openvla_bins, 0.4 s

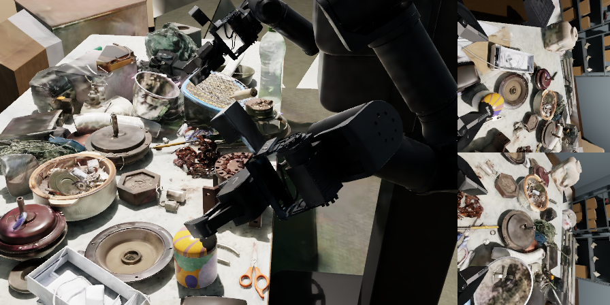R -121 -198 1392, -74 66 10, -23 -39 89, 107. L -44 96 803, -72 35 60, 43 -44 78, 107. Camera 741, 0 -86 -51

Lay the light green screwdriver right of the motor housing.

149 165 117 133 141 103 255 128 128 128 128 128 128 255
